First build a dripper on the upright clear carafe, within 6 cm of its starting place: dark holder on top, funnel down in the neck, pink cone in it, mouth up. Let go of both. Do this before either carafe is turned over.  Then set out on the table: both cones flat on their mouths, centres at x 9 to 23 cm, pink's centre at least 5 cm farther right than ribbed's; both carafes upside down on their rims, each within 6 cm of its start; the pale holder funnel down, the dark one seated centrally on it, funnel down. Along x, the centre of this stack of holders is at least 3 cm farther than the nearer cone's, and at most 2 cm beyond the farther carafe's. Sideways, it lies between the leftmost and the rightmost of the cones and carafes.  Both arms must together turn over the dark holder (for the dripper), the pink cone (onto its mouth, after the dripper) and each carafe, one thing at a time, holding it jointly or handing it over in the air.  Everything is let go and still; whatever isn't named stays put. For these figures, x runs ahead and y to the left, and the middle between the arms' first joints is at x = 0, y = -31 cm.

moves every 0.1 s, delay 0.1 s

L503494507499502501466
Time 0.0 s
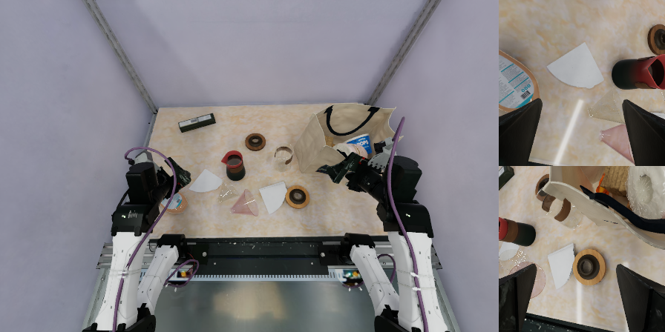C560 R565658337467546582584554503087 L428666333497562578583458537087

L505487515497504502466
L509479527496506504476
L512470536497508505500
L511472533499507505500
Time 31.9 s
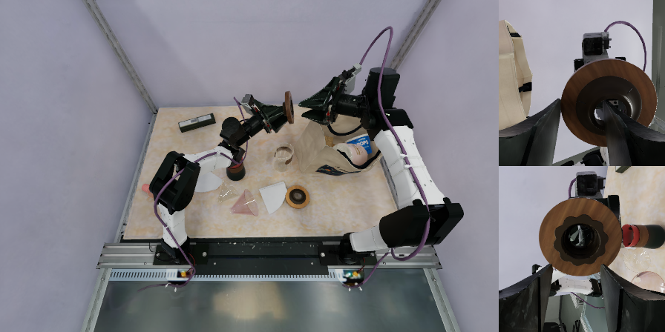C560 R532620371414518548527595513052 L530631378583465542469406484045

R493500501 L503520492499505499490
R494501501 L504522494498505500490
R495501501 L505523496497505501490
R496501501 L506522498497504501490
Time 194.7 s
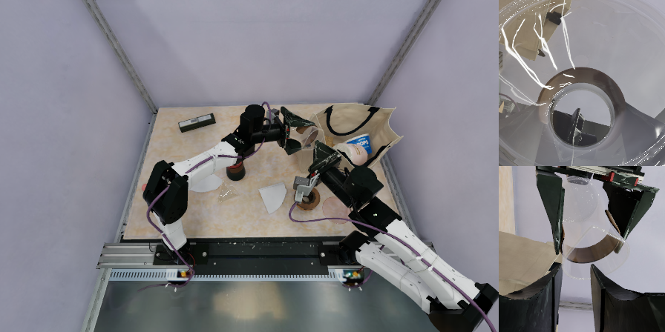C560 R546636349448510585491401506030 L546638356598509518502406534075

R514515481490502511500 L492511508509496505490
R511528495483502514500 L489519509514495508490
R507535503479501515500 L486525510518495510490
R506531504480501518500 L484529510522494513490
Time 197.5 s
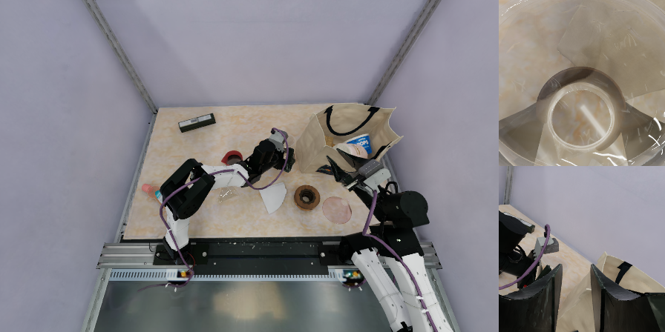C560 R551625336439479576577461551030 L532692375565539565575478438075

R499523507492500499500 L495513510519498509490
R499523507492500499500 L496511508515499505490
R499523507492500499500 L498507507512499502490
R499523507492500499500 L499502506510499499490
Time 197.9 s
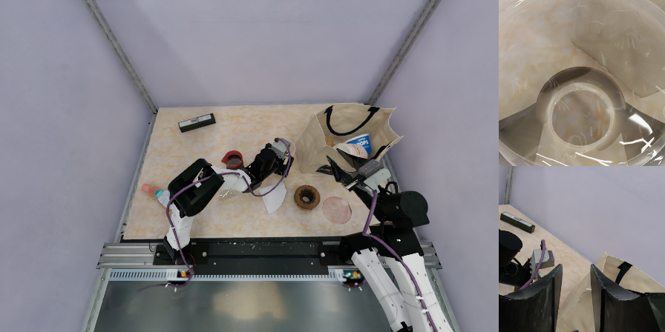C560 R551625336439479576577461551030 L529700376560538570577495436075

R499523507493500499500 L502497505509499497490
R500521507493500499500 L502496504507500497490
R500516505494500499500 L502495503506500497490
R500510503496500500500 L502496502506500497490
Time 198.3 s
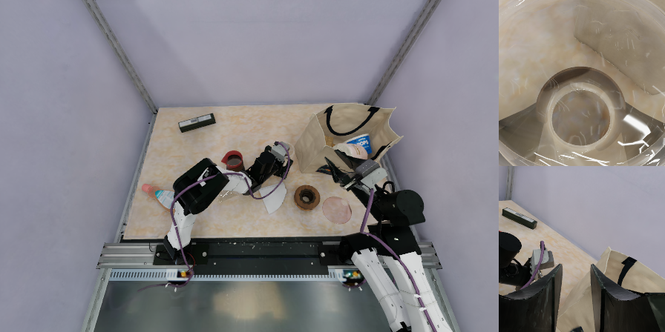C560 R551628337439482577577463552030 L529703377560537571577498437075

R499509503496500500500 L502497502505500497490
R499509503496500499500 L501499502505500497490
R499509503497500499500 L501498501505500498490
R499509503497500499500 L501497501504500498490
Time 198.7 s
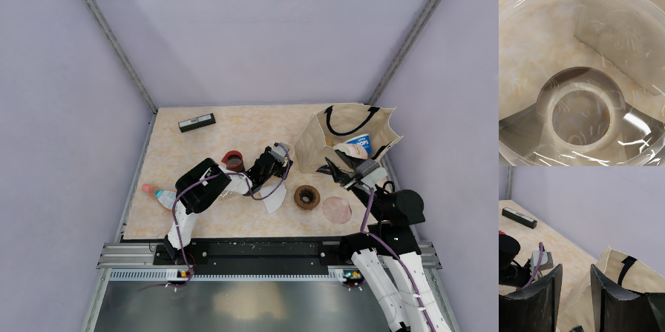C560 R551629337439482577577463552030 L530704377560535572577498436075

R499509503497500499500 L500496500504500499490
R499509503497500499500 L500496500503500499490
R499509503497500499500 L499497500503500499490
R499508503497500499500 L499497500503500499490
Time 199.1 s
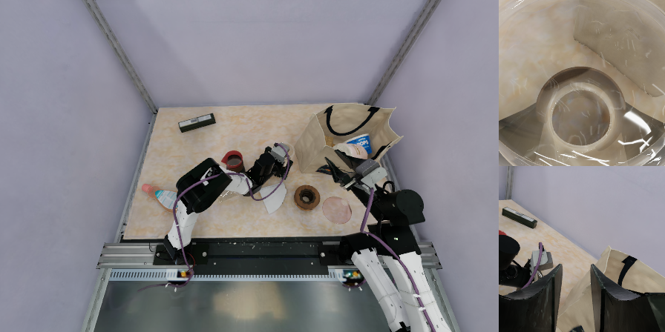C560 R551629337439482577577463553030 L530704377560534572577498436075

R499507502 L499497500503500499490
R500504501 L500496500503500499490
R500502500 L500497500503500499490
L500497500503500499490
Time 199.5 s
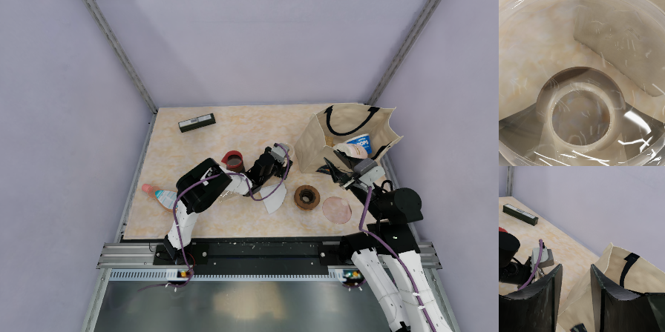C560 R551630338439484577577464553030 L530704377560534572577498436075

L500496500
L500496500
L500497500
L500497500
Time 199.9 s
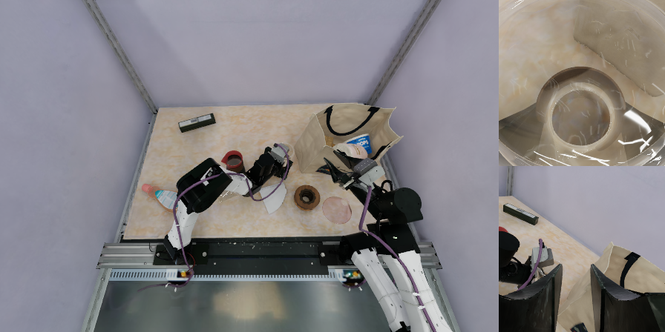C560 R551631338439484577576464553030 L530704377561533572577498436075

L500496500
L500496500
L500496500
L500496500
L500496500
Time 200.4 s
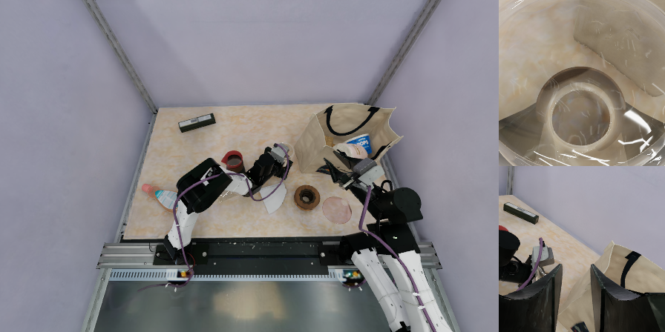C560 R551631338439485577576464554030 L530704377561533572577498436075

L500497500
L501496501
L501496501
L501496501
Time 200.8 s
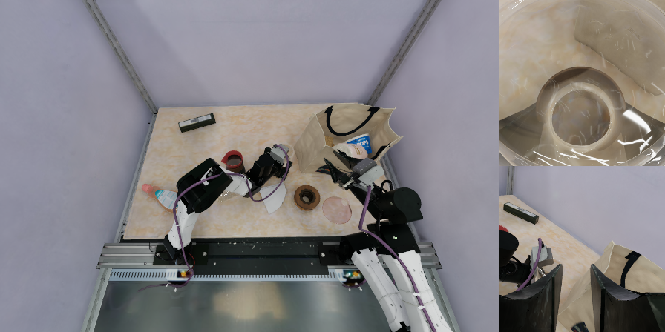C560 R551631338439485577576464554030 L529704377561532573577499436075

L501497501
L501496501
L501496501
L501497501501500499514
L501497501501500499512
L501497501501500499511
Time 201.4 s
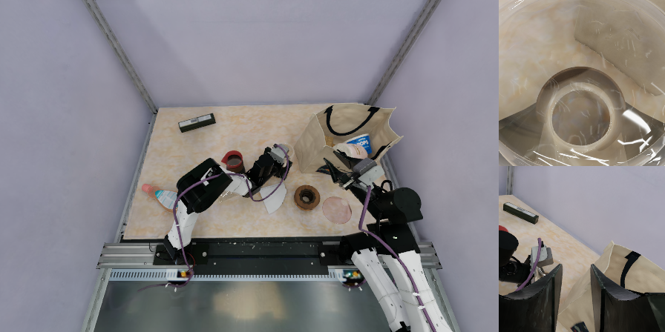C560 R551631338439485578576464554030 L529704377561532573577499436080

hold
L499505499
L498506498498500503500
L499506498498500503500
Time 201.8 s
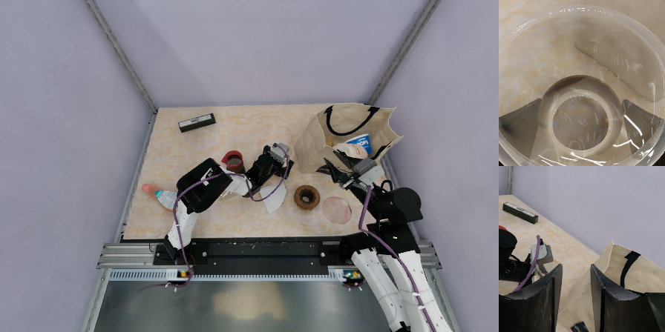C560 R551631338439485578577464553030 L530702378561529574577498436086

L499506498498500503500
L499506498498500503500
L496503495498500502500
L493501492498500502500
L488496486498500502500
L484489481
L481475477
L479465475
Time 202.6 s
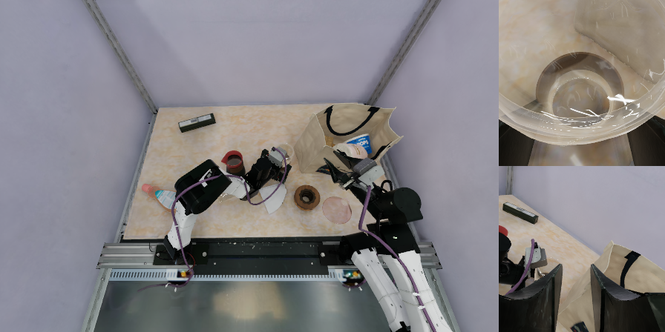C560 R551631338439485578577464553030 L527704373560533573577500436086

L479461477500498501500
L479463481498497505500
L483466489496495510500
L483472494494494514500
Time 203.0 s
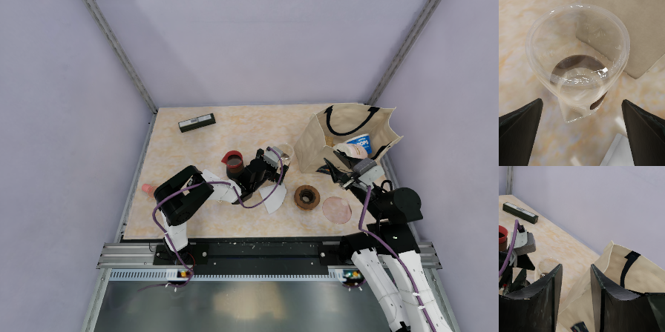C560 R551631338439485578577464553030 L522692367560530574578500437086

L482478497492494517500
L481478497491494518500
L472481492489495518500
L466485487487496518500
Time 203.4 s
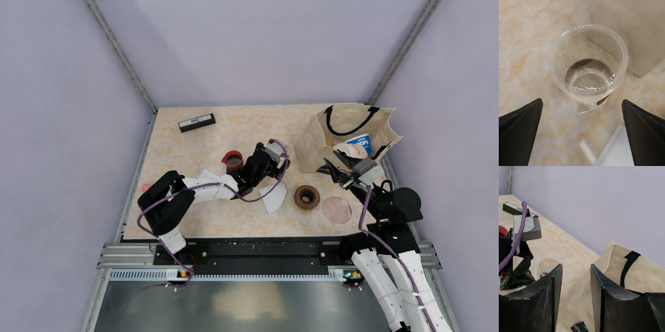C560 R551631338439485578577464553030 L519683367552540575580506441086

L458486486485496517500
L453485489484494516500
L448480492483492514500
L444475495483490513500
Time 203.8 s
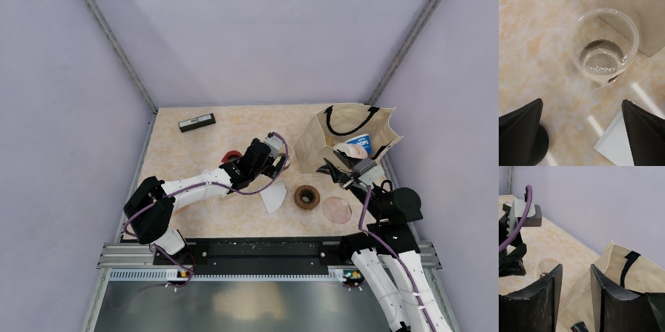C560 R551631338439485578577464553030 L510677364544554572581512442086

L445477493484490510500
L451482490485491508500
L457490487486493507500
L464493487487494505500
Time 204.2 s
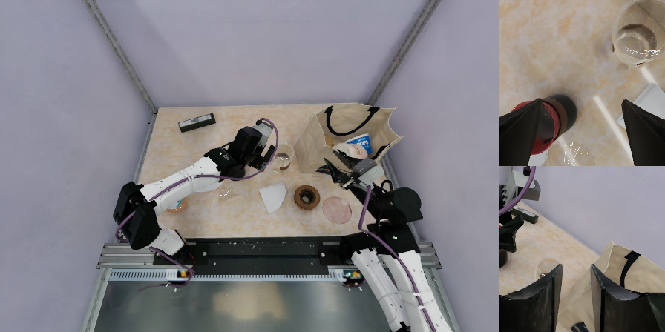C560 R551631338439485578577464553030 L496670365532565570585514449086

L472493488489495503500
L478496490491496501500
L484497492494497500500
L487500494495497499500
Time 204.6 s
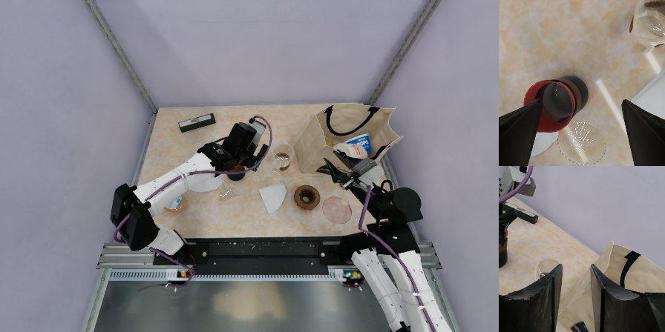C560 R551631338439485578577464553030 L489670363525572565586515451086

L488501495496497498500
L488502495496497498500
L487505495495497499500
L488506494495498499500
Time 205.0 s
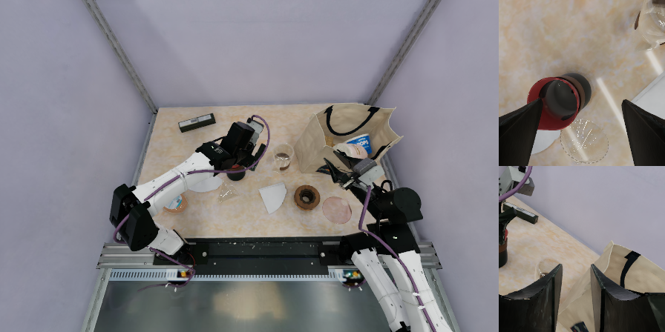C560 R551631338439485578577464553030 L487671364524572565586515452086

L490505494495498499500
L491505493496498499500
L493503493496499499500
L493503493496499499500
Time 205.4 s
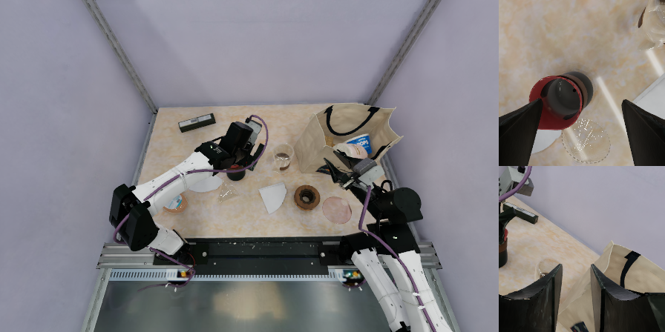C560 R551631338439485578577464553030 L486672364523573564587515452086

L494501493497499499500
L493501493497499499500
L493501493497498499500
L493501493497498499500
L493500494497498498500
L494500494497499498500
L494500493497499498500
L493500494497498499500
L493500494497498499500
L493500494497498499500
L494500494497498498500
L494500494497498498500
L493500494497498499500
L493500494497498499500
L493500494497498499500
L494500494497498498500
L494500494497498498500
L494500494497498498500
L493500494497498499500
L493500494497498499500
L494500494497499499500
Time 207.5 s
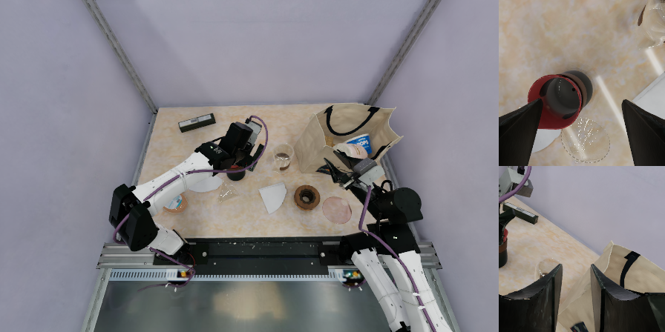C560 R551631338439485578577464553030 L486672364523573564587514452086

L494501494497499499500
L494502494497499499500
L494502494497499500500
L494502494497499500500
L494502495497499500500
